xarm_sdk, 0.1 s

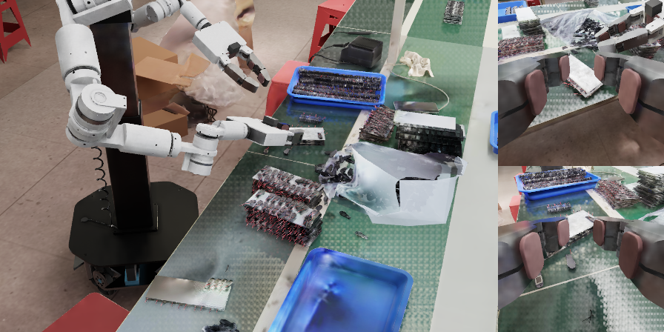R 570 -345 92, 66 62 -43, 67 -74 -3, 43. L 492 -157 173, 58 -67 -46, -77 -64 -4, 48. Base. Camera 199 -2036 1131, 11 82 -56, 99 -13 0
right.set_servo_cartesian([570.3, -345.0, 92.4, -176.4, -64.3, 39.2])
right.set_gripper_position(361)
left.set_servo_cartesian([491.6, -157.2, 172.6, -175.6, -62.4, -53.9])
left.set_gripper_position(397)
base.move(0.0, 0.0, 0.0)

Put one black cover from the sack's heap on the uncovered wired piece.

right.set_servo_cartesian([571.8, -355.5, 97.1, -176.1, -65.0, 34.2])
right.set_gripper_position(359)
left.set_servo_cartesian([491.5, -157.3, 172.6, -175.5, -62.5, -54.1])
left.set_gripper_position(383)
